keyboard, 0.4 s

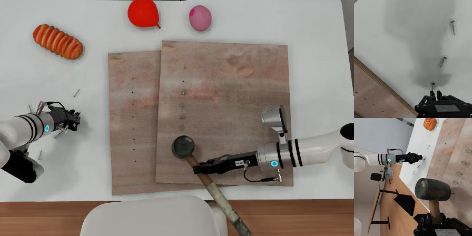R 79 774 56, -89 44 -13, 38 87 32, 24. L -243 849 198, 21 91 37, -87 1 49, 10. Camera 881, 3 98 22, 100 -3 0

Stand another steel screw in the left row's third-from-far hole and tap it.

R> a41 r4 w21 e10 x24 L> f17 w1 x1
